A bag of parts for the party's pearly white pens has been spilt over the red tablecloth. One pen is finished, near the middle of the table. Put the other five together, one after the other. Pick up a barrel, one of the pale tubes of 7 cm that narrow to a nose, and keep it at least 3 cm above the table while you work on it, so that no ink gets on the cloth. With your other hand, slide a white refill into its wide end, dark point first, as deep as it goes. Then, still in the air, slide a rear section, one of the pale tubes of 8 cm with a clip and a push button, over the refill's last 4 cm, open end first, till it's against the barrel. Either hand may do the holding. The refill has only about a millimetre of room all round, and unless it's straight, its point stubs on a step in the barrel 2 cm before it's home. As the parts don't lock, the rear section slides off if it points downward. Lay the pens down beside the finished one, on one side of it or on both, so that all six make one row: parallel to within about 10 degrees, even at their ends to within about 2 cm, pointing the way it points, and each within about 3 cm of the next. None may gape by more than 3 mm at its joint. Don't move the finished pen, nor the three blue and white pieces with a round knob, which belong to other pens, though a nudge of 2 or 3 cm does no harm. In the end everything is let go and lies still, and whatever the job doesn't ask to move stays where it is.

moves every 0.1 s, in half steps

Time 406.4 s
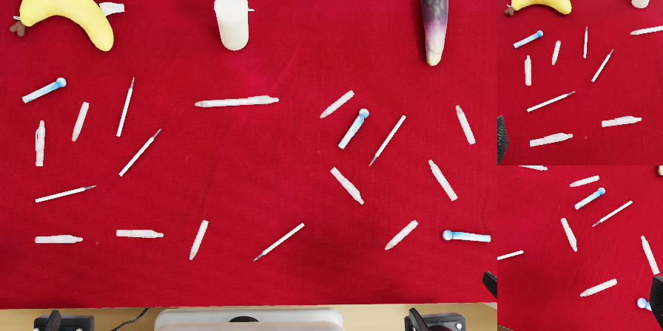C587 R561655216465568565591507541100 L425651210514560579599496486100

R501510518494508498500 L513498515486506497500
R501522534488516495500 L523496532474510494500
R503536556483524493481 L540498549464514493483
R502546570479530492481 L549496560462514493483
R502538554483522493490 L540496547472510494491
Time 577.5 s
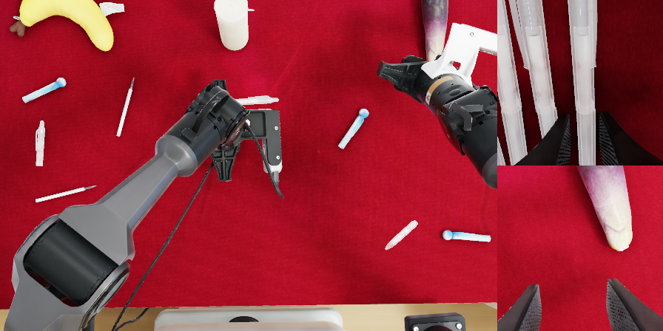C587 R565695299503587549597510477042 L484713270497600499507499400017

R537514485487548517500 L498442502
R536514483487548517500 L487436509500488498500
R536514483487550517500 L473436514500478498500
R534514481487550517500 L454446518500464498500
R532514479487550517500 L440456521500452498500
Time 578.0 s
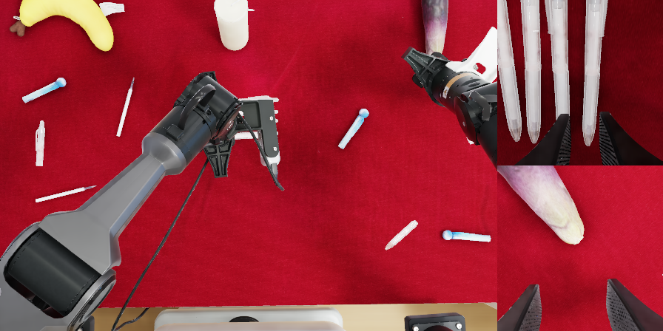C587 R573697296508592539581517443042 L481704272497600499517499401017

R530512478489550517500 L432466521500446498500
R530512478489550517500 L428472516500444498500
R528512478489550517500 L429478514500444498505
R526514476487550517500 L431480514500446498505
R524514474487548517500 L433484513500446498505
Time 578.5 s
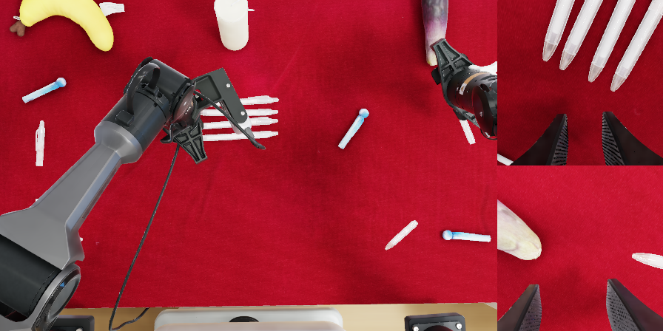C587 R580698293510595530555520419042 L467700275497600497550499414021

R524514474487548517500 L433484513502446498500
R522512474487550515500 L435486511502446496500
R520512474487550515500 L433488509502446496500
R518512471487550515500 L433492509502446496500
R518512471487550515500 L435494507502444498500
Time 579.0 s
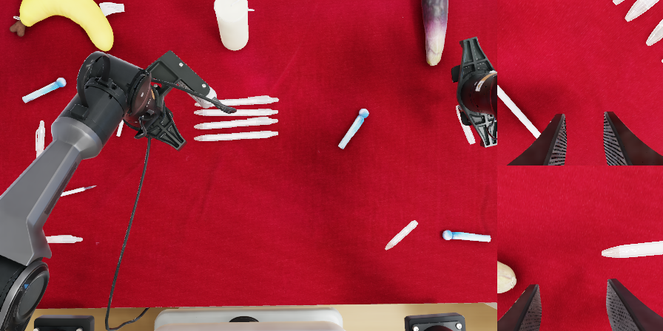C587 R585699289510597520524518404042 L454700276497600497577500436023

R516512471487550515500 L438498503502444498500
R514512471487550515500 L438500501504444496500
R512512471487550515500 L436506499504446496500
R510512473487548513500 L440510499504450498500
R504510478489534511500 L458508501504462498500
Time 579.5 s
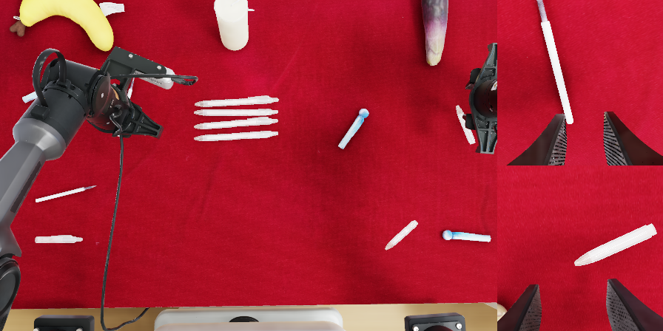C587 R589700285507599511490512401042 L442703275498600496594501466023

R504512476489536511500 L472512502502472498500
R504512476489536511500 L480514502504480498500
R502512478491532509500 L484510503504486498500
R502512478489532509500 L488506501502490498500
R502514478489534509500 L492500503500494498500
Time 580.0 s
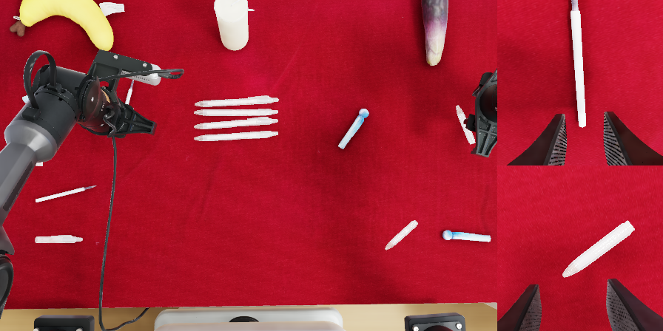C587 R591701282504600505469506405042 L439706275498600498597501475023

R502514478489532509500 L494498504
R500516480491526509500 L496498502
R495518484491520507500 L496498502
R495522486491518507500 L498498502
R495522486492516505500
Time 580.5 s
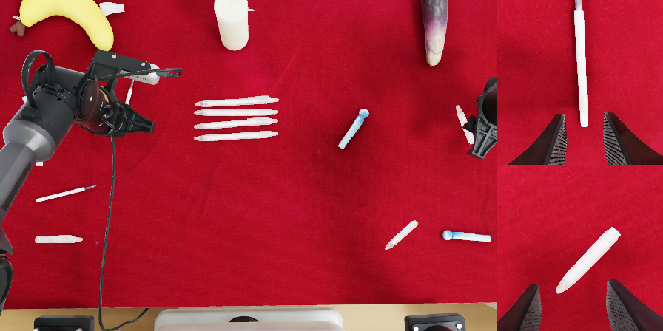C587 R592704280501600501455501411042 L439706275499600498597501476023

R495516488494512505500
R493510489496506504500
R493506491496504504500
R493506491
R493506491
R493506491
R495506492
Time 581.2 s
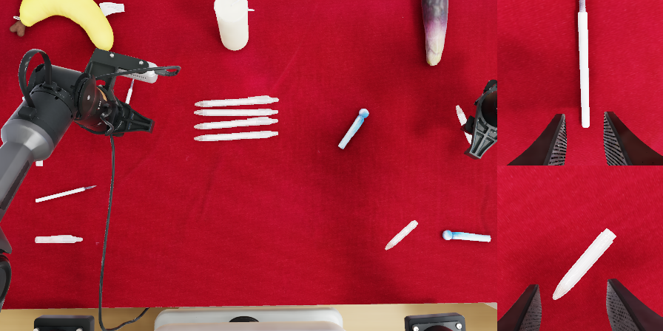C587 R592705279500600500451500413042 L438706275499600498597500477023

R496504494
R498502496
hold
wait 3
R500512498
R502526496
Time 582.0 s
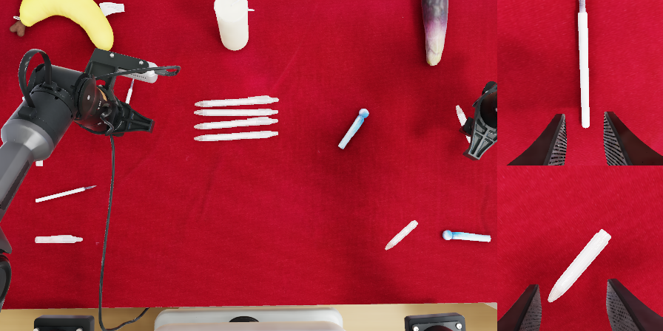C587 R591706278499600498451498413042 L438706276499600498597500477023

R502536496
R502540496
R502532498
R502524502
R500516502
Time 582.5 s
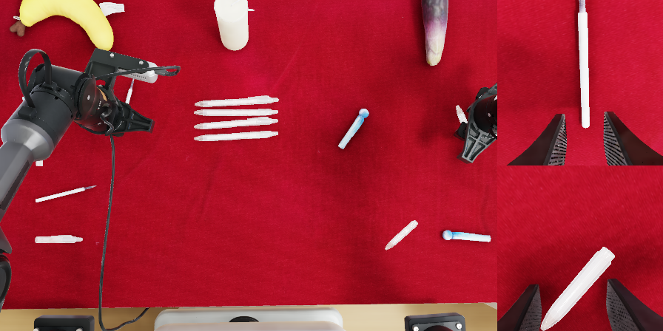C587 R592712277499600497450497413042 L438706276499600498597500477023

R500510502
R500506502502498500491
R500504502502498500491
R500504502502498500495
hold
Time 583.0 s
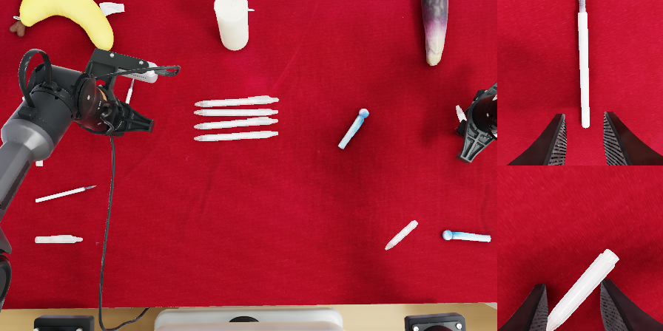C587 R592713278499600498450498413034 L438706276499600498597500477023

hold
hold
R500500500500500500489
R500500500500500500489
R500500500500500500494
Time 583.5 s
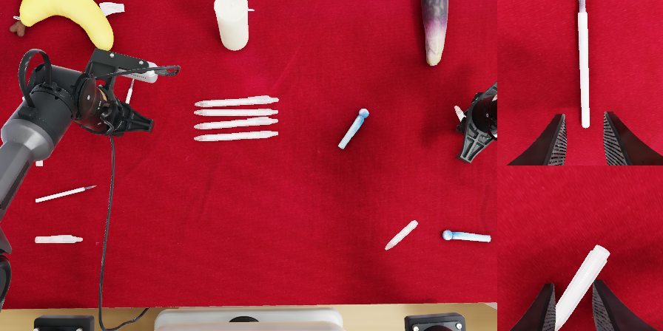C587 R592713278499600498451498413024 L438706276499600498597500477023

hold
hold
hold
R500500500500500500489
R500500500500500500489
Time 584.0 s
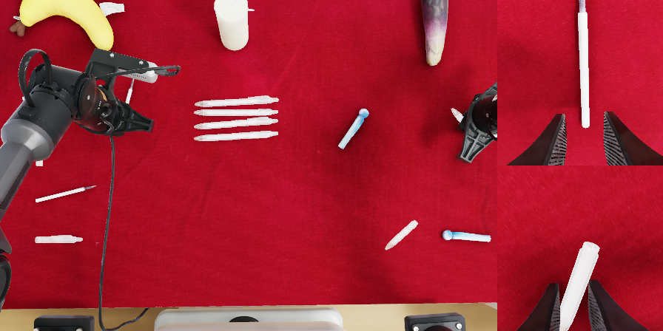C587 R592713278499600498451498413018 L438706276499600498597500477023

R500500500500500500495
hold
hold
hold
R500500500500500500512
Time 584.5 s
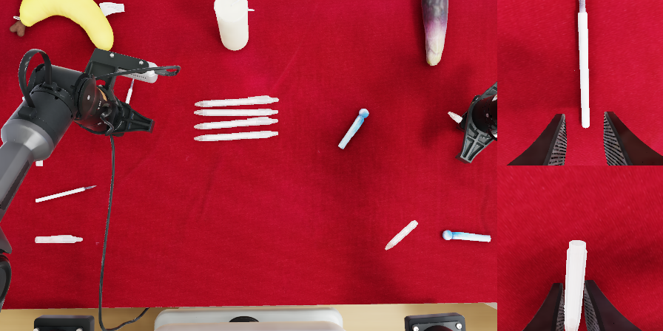C587 R592713278499600498451498413013 L438706276499600498597500477023

R500500500500500500512
R500500500500500500506
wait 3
R500490500
R500480500
R506472495
R515462491
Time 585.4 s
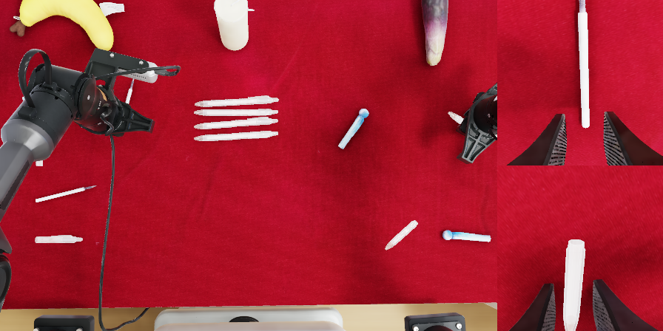C587 R592711277499600499451498413024 L438706276499600498597500477023

R519462489
R519468488
R513478489
R505486492
R500490494
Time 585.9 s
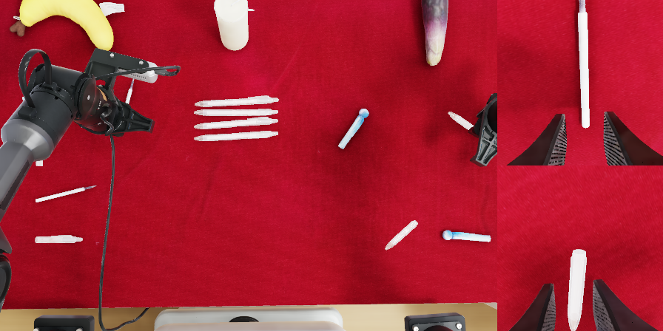C587 R595708276499600499451499413024 L438706276499600498597500477023

R498490496
R498490498
R498490498
R498492498
R500494500
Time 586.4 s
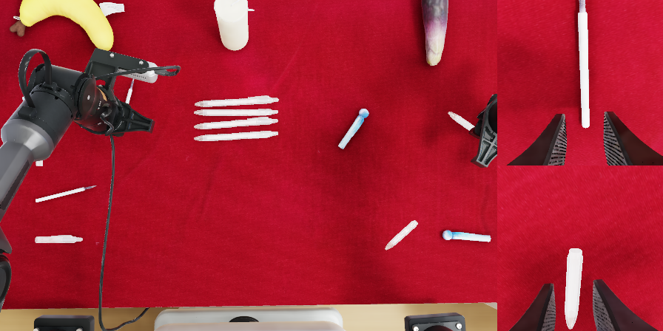C587 R595707276499600498451498413024 L438706276499600498597500477023

hold
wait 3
R500510500500504498500 L500512498
R502520498502510498500 L500524496
R502528498502514500500 L500534496
R502534498502516500500 L499544492
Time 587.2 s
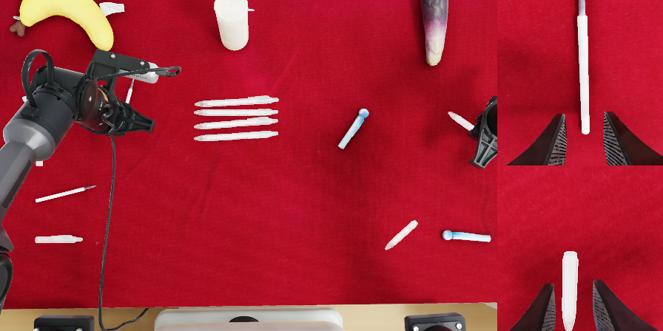C587 R595708275499600499447498415024 L439708276499600498597500477023

R502536500500512500500 L499544492
R502538500500508500500 L498538494
R500532498 L498530494
R500526498 L498522494
R502518498 L498516494
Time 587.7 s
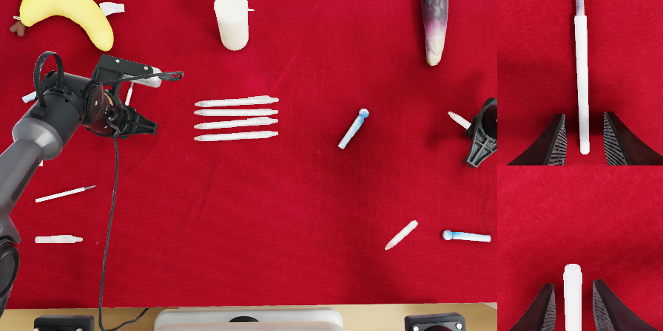C587 R595712275499600499445499417024 L439713275500600498597500477023

R502512500 L496512494
R502510500 L496510494
R500510500 L496508494
R500508500 L496508494
R502508500 L498506496
R502508500500502498476 L498504498500498502476
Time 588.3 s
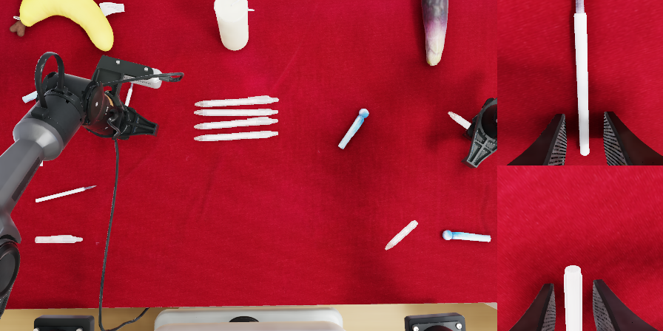C587 R595713275499600499444498417017 L439713275500600498597500477017

R500508500500502500476 L498504498500498502476
R500506500500500500490 L498504498500500502489
R500504498498498500491 L498504496
R500504498498500500491 L498504496
R500504498498500500491 L498504496
R488486497500492502491 L498484496500510504496
R478470496502484504491 L498466498501518508496
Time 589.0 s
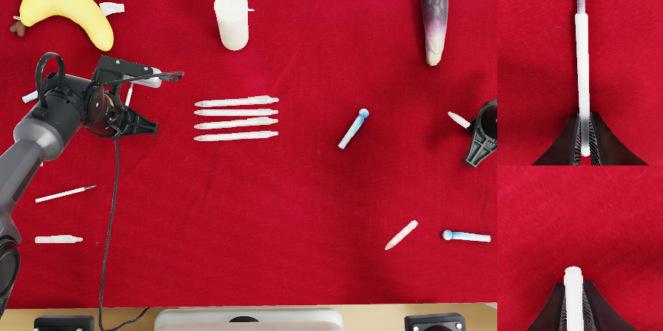C587 R595713275499600499444499417010 L439713275499600499597501477004

R459456491503470508491 L502452496503532514496
R441444487505458512491 L506436500507542517496
R450454492503468508491 L508448503507532513496
R470470496502482506491 L504464504504520506496
R486482497500494502491 L500478502502508502496
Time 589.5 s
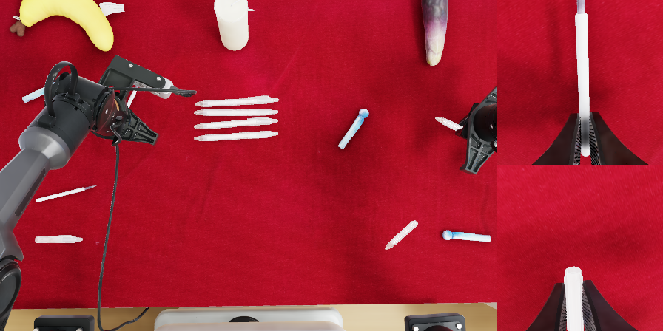C587 R588707274494600500460498409010 L439707275492600501591508460004

R492484497 L500482502
R494484498 L502482504
R494484498 L502482504
R496488500 L502484504
R496492500 L502488504
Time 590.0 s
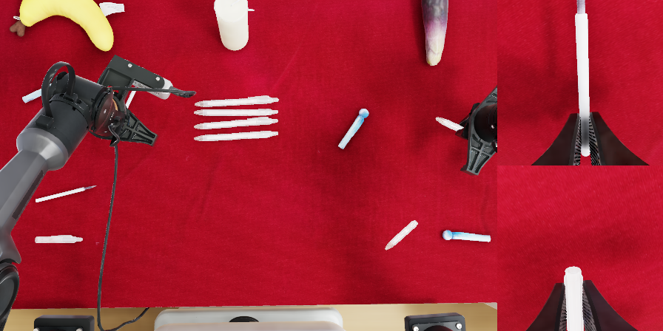C587 R588706274494600500460498408010 L439706275492600501591508459004

R498496500 L502492504
L502496504
hold
hold
hold
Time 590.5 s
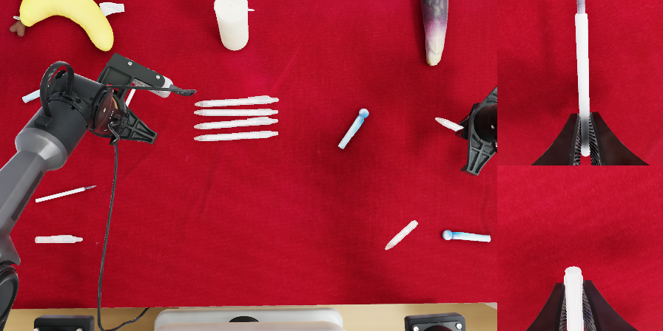C587 R587705274494600500461498408010 L439705275492600502591509459004

hold
R478488494504484504491 L506486498504516506496
R457476488505470508491 L514468499507530513496
R441470483507458513491 L522456500509542517496
R437470481509454513491 L526454500511546517496
R438472479509454513491 L530460498511546517496
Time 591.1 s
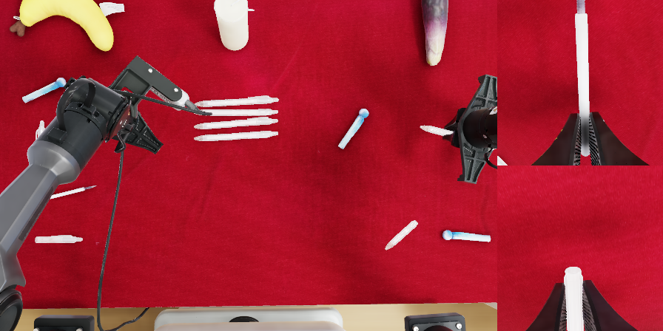C587 R579700271487599503482500402010 L444698276485598511578519440004

R438472479509454513491 L532462501513546517496
R438472477511454513491 L534466497513546515496
R440474475511454513491 L536470497513546515496
R440474475511454513491 L540472499515546513496
R442476475513454513491 L544472502517546511496
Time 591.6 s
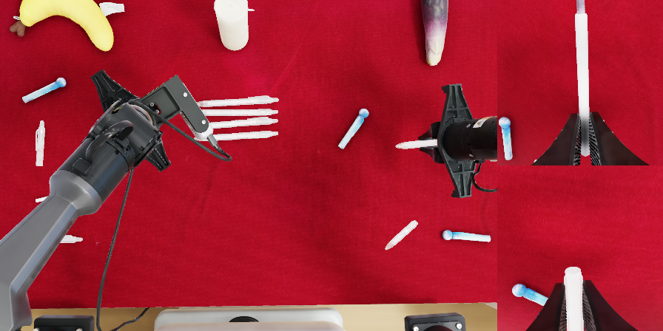C587 R566694267477597505514508401010 L451690276480595525552532421004

R442476473513454513491 L546474504519546508496
R442476471515454511491 L548474504519548508496
R444476471515454511491 L550476504520548506496
R446478472517456511491 L552478504520548506496
R448478472517456511491 L552478504522548504496
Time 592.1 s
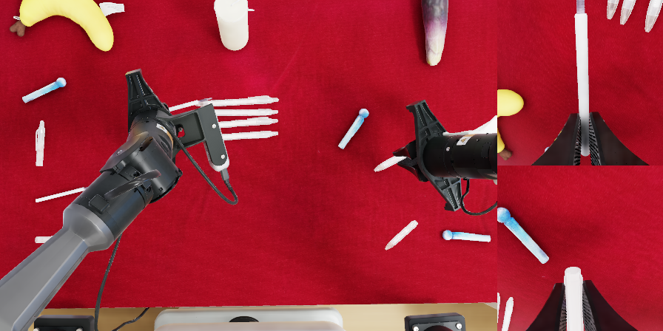C587 R555689261467594506543520412010 L461684277487589543522545413004

R448478472517456511491 L554480502522548502496
R448478472519456512491 L556480503522548500496
R450478470519456512491 L556480503520548498496
R452480468521456512491 L558480503520548498496
R452480468521458512491 L558480501520548496496
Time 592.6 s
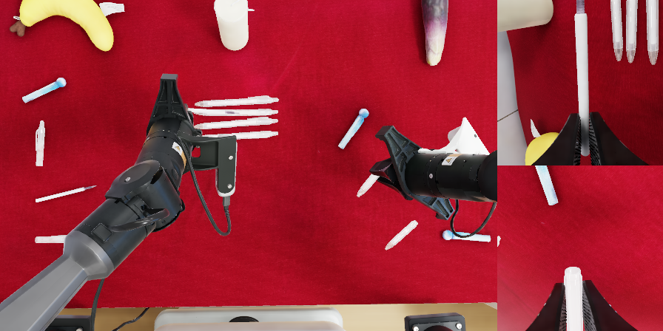C587 R545684254458590506565535433010 L471680277503582557493557418004

R454480468521458512491 L560482499521548494496
R454478470523458512491 L560482497521548494496
R456480470525458512491 L562482497521550492496
R456480468525460512491 L562482497519550489496
R458480469525460512491 L563484495519550489496
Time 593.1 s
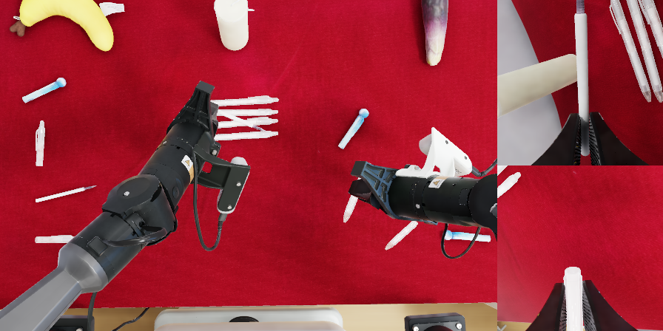C587 R536680248449586507577549459010 L482677278524574563472567431004

R460480471525460512491 L558484497517548487496
R462480473527460512491 L556484497517546485496
R462480471527462512491 L554484496515546485496
R462480471529462512491 L555486494513546483496
R462478473529462510491 L557492493511548483496
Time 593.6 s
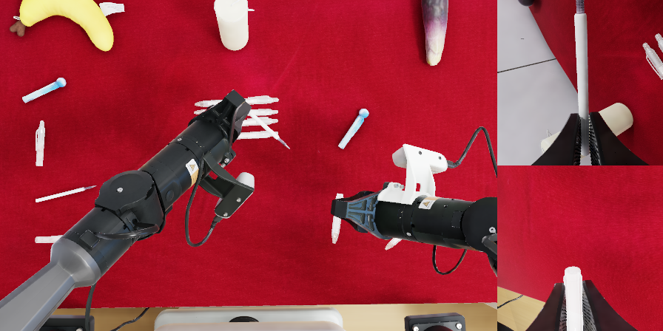C587 R529676242440580506579560491010 L494671277551562560459579454004

R464478477531462511491 L557500489507548485496
R465478481531464511491 L557498491505548482496
R470480494527470510491 L559494491506546480496
R473482506523476510491 L557492489506546478496
R483488511514486505491 L557494485504548478496
